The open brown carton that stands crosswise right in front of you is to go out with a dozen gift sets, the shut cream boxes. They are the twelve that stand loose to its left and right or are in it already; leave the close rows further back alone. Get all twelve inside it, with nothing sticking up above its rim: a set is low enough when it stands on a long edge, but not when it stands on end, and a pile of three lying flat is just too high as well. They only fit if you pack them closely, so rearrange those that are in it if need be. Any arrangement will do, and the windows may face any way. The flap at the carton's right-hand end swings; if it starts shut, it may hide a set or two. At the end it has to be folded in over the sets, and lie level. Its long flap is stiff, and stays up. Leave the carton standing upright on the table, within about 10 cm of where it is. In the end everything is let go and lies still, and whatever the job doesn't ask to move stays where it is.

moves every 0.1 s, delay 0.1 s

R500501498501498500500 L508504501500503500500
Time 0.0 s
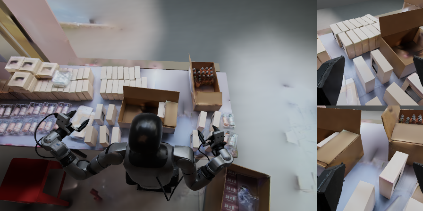C562 R563719334467526591594506533080e545728269 L409702344549528583586500449080e417710279

R501502496502496500500 L517507503501507500500
R502505491505491499476 L538516507500515500460
R503508487506488499476e504492490 L553523510500521501460e506508496
R505510484507486499487e507491489 L565529511499526501460e505507497
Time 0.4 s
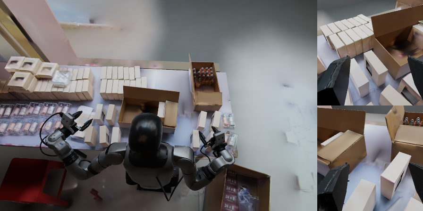C562 R564721331460522589591504541058e546727268 L418707346559528576579500439047e418713280

R503508484509485501500 L570529511499528501460
R504507485510487501500 L572528511499528502465
R504508485509489501500 L571528509498527503481
R504506486509491501500 L569529508497526505500
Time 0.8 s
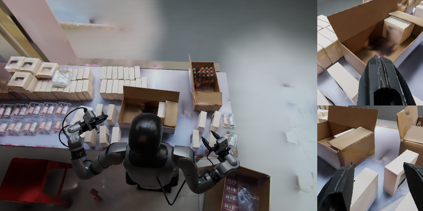C562 R565725325446515583584501555057e549723265 L442717349579530553555500417000e418715283

R504505488510493502500 L567528507496525506500
R506504488509497502500 L565527506496524506500
R507504489509499501500 L563527504496523506500
R508504489508502502500 L561527503496522507500
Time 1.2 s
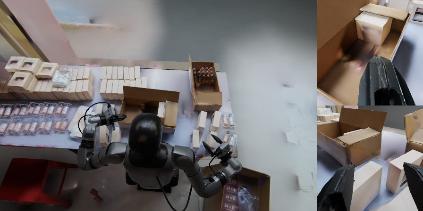C562 R566728321440506580580497560057e555715261 L465725352589537528529501404000e418717295

R509504490508504502500 L559526502496521508500
R511504490508509503500 L559528500496520509500
R513504490508513503500 L558529500495520509500
R515503491509520504500 L555528500497518509500
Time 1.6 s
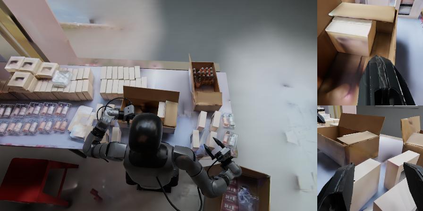C562 R569729318445497584584494554057e558712261 L486732353589545505504502400000e422719311

R516503492510524505500 L552528500497517509500
R515502494510528505500 L542526498498511507500
R514500496509528503500 L533524498499506506500
R511499497510528503500 L527516498500503504500
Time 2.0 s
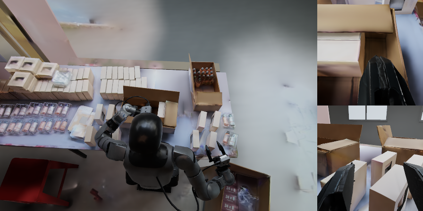C562 R573731316475483595597496524057e551716258 L502741352585552490489498401000e432722323

R507500499509526502500 L527509499502502502500
R505500501510526501500 L524499499
R503500501510525501500 L522491499
R501499501509522500500 L517478501502500497500
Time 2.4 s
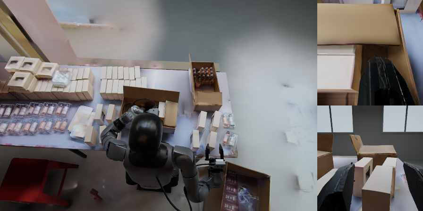C562 R575732316509470595600500491057e541721257 L510743351584554489489498401000e437724326

R500499501508519499500 L515470501501500494500
R499499501504511498500 L519462504501500491500
R498499500502505498500e497502501 L524458507501499489500
L531464511501498492500
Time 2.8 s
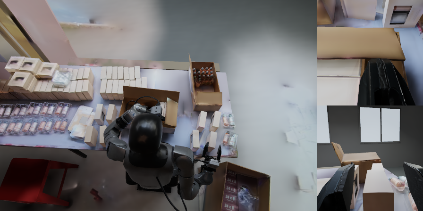C562 R575731316524463590597501474057e536724259 L516733352588547490490498401000e443723330

L535471513501497495500
L539483514501497500500
L541492513501497503500
L540507513501496505500
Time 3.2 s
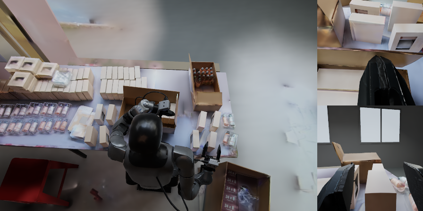C562 R575732316524463590597500474057e536724259 L529726356589544493494498400000e454721335

L538515511502496506500
L532522507503497505500
L527525505503498505500
L519519502503499503500
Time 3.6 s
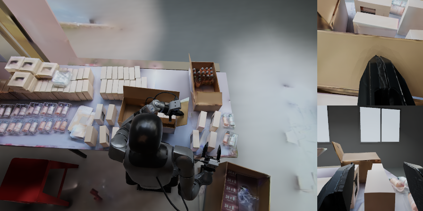C562 R575731316524463590597500474057e536724259 L540734359587550497499497400000e464720336

L513513500503500501500
L508503499503501500500
L506497498503502499500
L506493498503502499500
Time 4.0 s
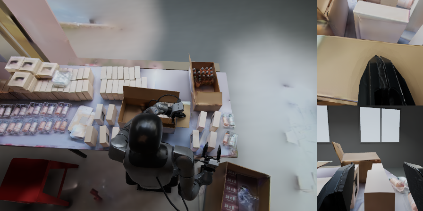C562 R575732316524463590597500474057e536724259 L542740359585552499501497400000e466721335

L506492498504502499500
L505493498503502499500
L505493497503502499500
L504493498503502499500
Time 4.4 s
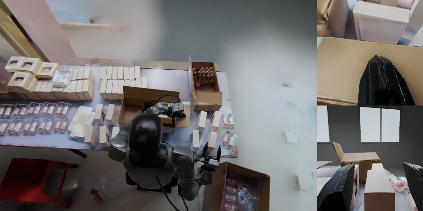C562 R575732316524463590597500474057e536724259 L543739359586552499500498400000e466721335

L503494499
L502497499
hold
hold
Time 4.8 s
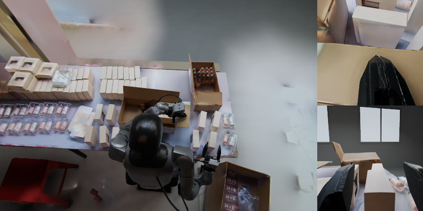C562 R575732316524463590597500474057e536724259 L543738359586551499499500400000e467721335

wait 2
L500498500
L500497500
L496489501499499500500
L492483502499498500500
L475483506498492501500
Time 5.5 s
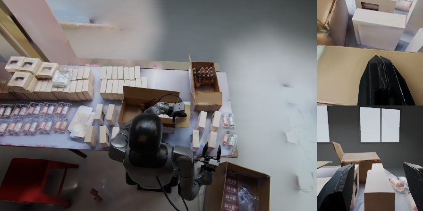C562 R575732316524463590597500474057e536724259 L543735359586551500499501400000e465721335

L460488508498487502500
L443494510497481502540
L435497511497478502540
L431497511498476501540
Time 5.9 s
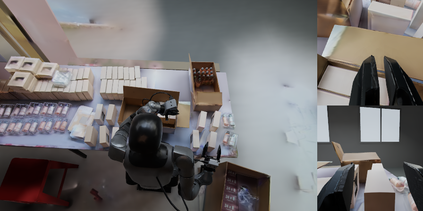C562 R575732316524463590597500474057e536724259 L526732363583554515519499402030e457723334

L429498512499474501526
L429498511499474501513
L430499511499473501500
L435500509499475501500
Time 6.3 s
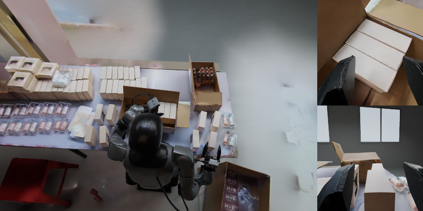C562 R575732316524463590597500474057e536724259 L501731368574555540548499412055e445727327

L439501507499476501500
L439501505498475501500
L439501503498475499500
L434502503498473499500
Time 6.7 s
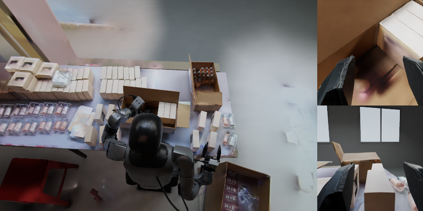C562 R575732316524463590597500474057e536724259 L480732371558556560572500431055e435727319

L429502506499470500500
L426502505500470500500
L424504504500470500500
L423504505501470500500
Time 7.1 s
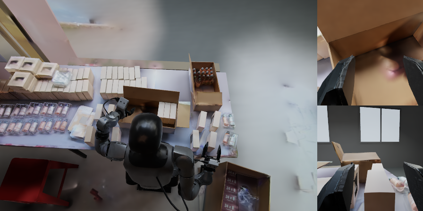C562 R575732316524463590597500474057e536724259 L455733373534556576591500459055e428728310

L422502506502469500500
L436502504502476500500e485490476
L451503502501482500500e486489480
L474501501500491500500
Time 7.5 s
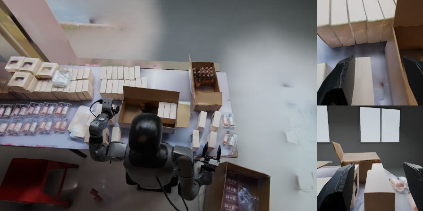C562 R575732316524463590597500474057e536724259 L433734375510554583599501488055e425727302

L488500501500495499500
L493502499
L495502498
L496502498
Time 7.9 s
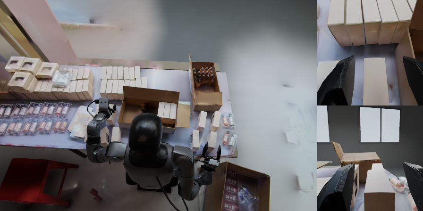C562 R575732316524463590597500474057e536724259 L432734376507553584600500491055e423725301

L496502498
L497503498
L497503498
L498502499
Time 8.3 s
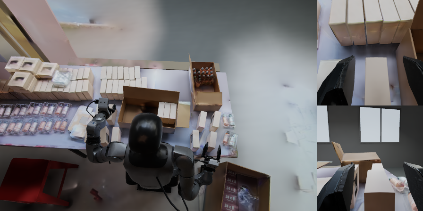C562 R575732316524463590597500474057e536724259 L431734376507554584600500492055e423725301

hold
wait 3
L500503500499500500500
L500507501497500500500
L500517501493500501500
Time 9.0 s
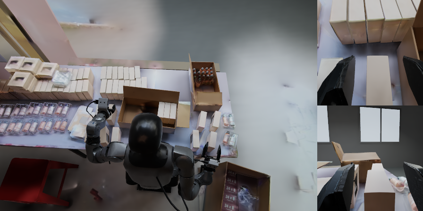C562 R575732316524463590597500474057e536724259 L430735375506555583600500493055e423725301

L501525501490500501500
L500525500490500501500e495494501
L500521500492500501500e495494500
L502510500497501500500
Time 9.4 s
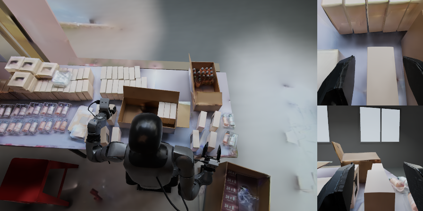C562 R575732316524463590597500474057e536724259 L430742376505564577600502493055e422724302

L504506500
L502501500500501500460
L501499501500500500460
L501498500500500500460
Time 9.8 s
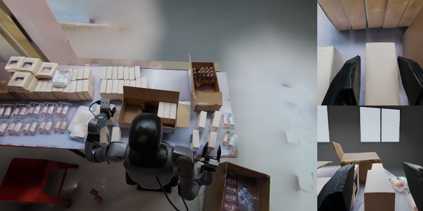C562 R575732316524463590597500474057e536724259 L430744375506565576600501492033e421723301

L500498501500500500467
L501493500501501499467e495494500
L501489500501501499467e494492501
L503471500506503500490
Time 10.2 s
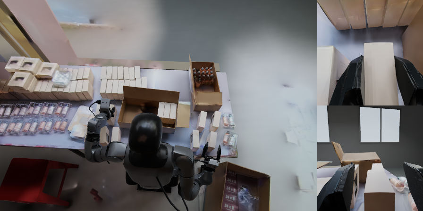C562 R575732316524463590597500474057e536724259 L430743375506566575600501491033e420721302

L505456501510506500490
L511439502515510501490
L516431502517511500490
L522434503516510499490e488476506
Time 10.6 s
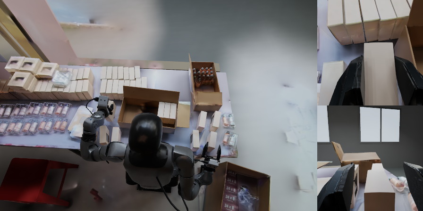C562 R575732316524463590597500474057e536724259 L433725376513554583598503482033e417716303

L524443503513507498490e488473507
L530458505511503496490
L535469506510499494490
L538487504509495494490
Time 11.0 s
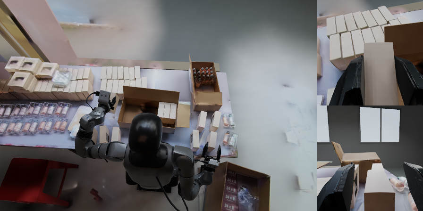C562 R575732316524463590597500474057e536724259 L442709377518541589598505478033e415710306

L538499503507492494490
L529505501505493494490e505507509
L520506501503495496490e503504506
L508504501502496498490
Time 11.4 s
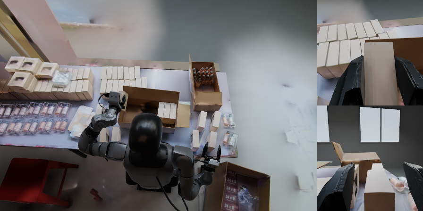C562 R575732316524463590597500474057e536724259 L453709377513535593599501485033e416711310

L502500502502498499490
L499498501
L499497501
L499496502
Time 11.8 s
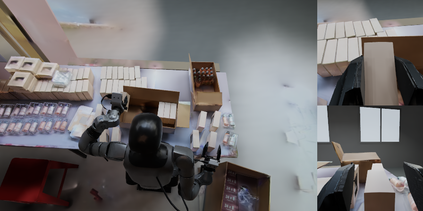C562 R575732316524463590597500474057e536724259 L454710377512534593599501486033e416712310

L498496502
L499497502
L499499501
hold
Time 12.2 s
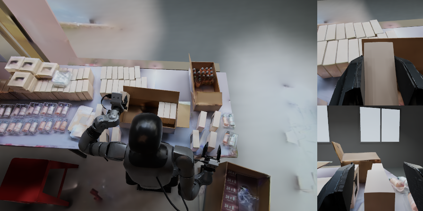C562 R575732316524463590597500474057e536724259 L454709377512533594599501487033e416712310

hold
hold
R500504500 L500504501498499500490
R500509500 L501508503496500501490
R501518500 L503518505492500502490
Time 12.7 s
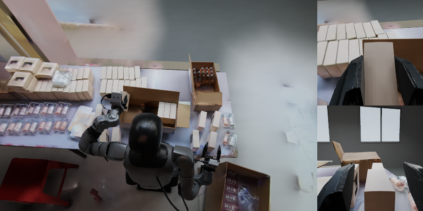C562 R575733316523464590597500475057e536725261 L454710378511534593599500488033e417712311

R502524499 L504527507489500503490
R503523497 L504537508486500505490
R502520496 L504542509485500506490
R501511497 L504545508486500507490
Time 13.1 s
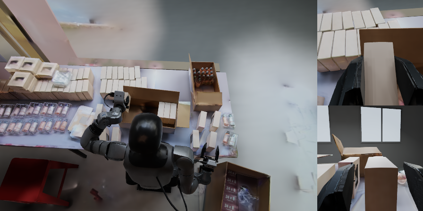C562 R575740316523463590597500475057e536729266 L455720381509546588599503488033e419713315

R502506498 L505547507486500508490
R501501499500501500460 L504545507488500508490
R500500500500501500460 L504541507489500507490
R500499500501501500460 L501534506491500506490
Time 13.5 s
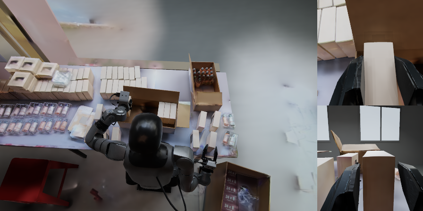C562 R575741316524464590597500474033e536730268 L456735384504559581599509489033e422716319

R499498501501501500468 L499528506493500505490
R499494501500500500468 L497519504496501504490
R499490501500500500468 L497511503
R496480502500496499490 L498503502
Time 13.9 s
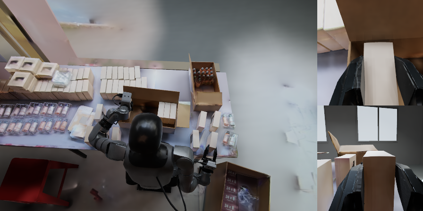C562 R575740315526464590596500472033e536728265 L456743386502564577599512488033e424717320

R494471503501493499490
R486459505502484499490
R481452506502478499490 L500500499
R473448510502472498490 L500498499500500501514
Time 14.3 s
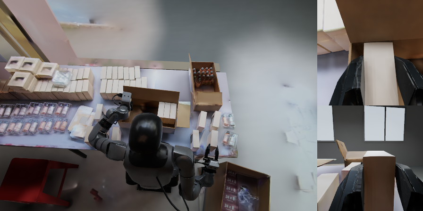C562 R573728315512464593599498486033e539720257 L455743386502564577598512487033e424717320

R466448513502468499490 L500496499500500501507
R459453517501466499490 L499487498500500500505
R455458520500465499490 L496479497
R450466524499465498490e525483505 L483474493503501497500
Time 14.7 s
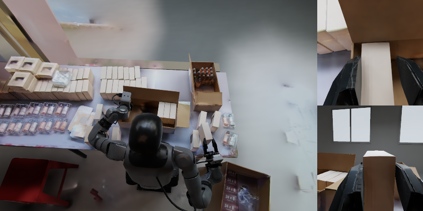C562 R560712321473465590596496527033e548709252 L454740386500564577598514489040e422715318

R447472527497465496490e527489513 L473474488505502494500
R444481529495467494490 L461479487507501493516e479489459
R442486530494468492490 L459478491511501491516e484493456
R442492530494471491490 L449482494514499493509
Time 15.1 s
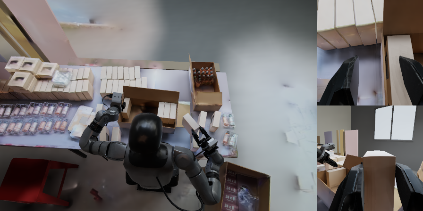C562 R541704332437473572576494564033e559705259 L441737380505562578599506489054e416711308

R442497530492472490490 L443481496517497495500
R445501528492476488490 L443487495518497496500
R448504526491478486490 L440488494518496497500
R453507523492482485490 L452490495514497499500
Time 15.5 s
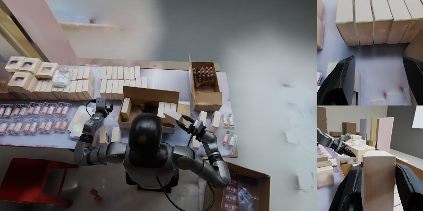C562 R522703343413489549550491586033e570704276 L422736377506549587600500493055e414712294

R457508521492484485490e508500555 L466492495510498500500
R462510518491487485490e502501551 L483494498506499500500
R463511516491489484490 L492497498
R465512514492490481490 L498498500
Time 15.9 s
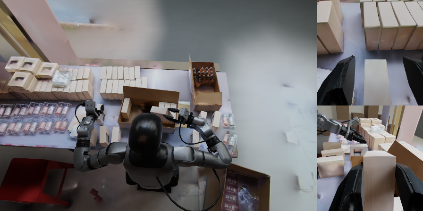C562 R507705350405510531530491595033e572703296 L413734377504542591600500495055e415713289

R466512514492491480490
R468513512492493477490
R468514511493495476490
R470514508494496473490
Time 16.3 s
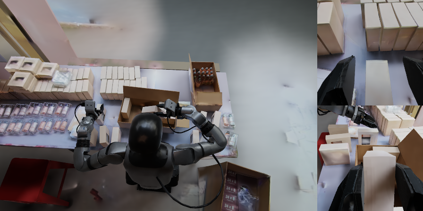C562 R494708355408536518516492598033e567699315 L413734377504542591600500495055e415713289

R471514507494497471490
R476515504493500467490
R477513502494501466490
R482514498493504464490
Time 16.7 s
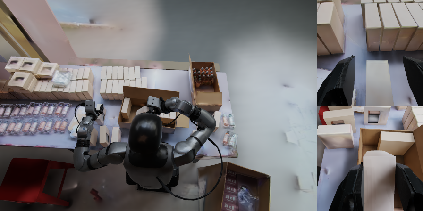C562 R482713355427568508507496600033e552690332 L413734377504541591600500496055e415713289

R485512497494506463490
R491509497495507468490
R493506497496506473490
R499501502498506485490
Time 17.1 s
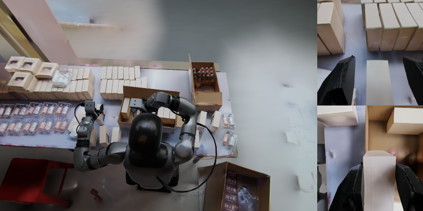C562 R476718352459591503510501600033e534680341 L413734377504541591600500496055e415713289

R500496504500504494490e490486497
R500493505e501490498
R497491504
R495491502502500502490
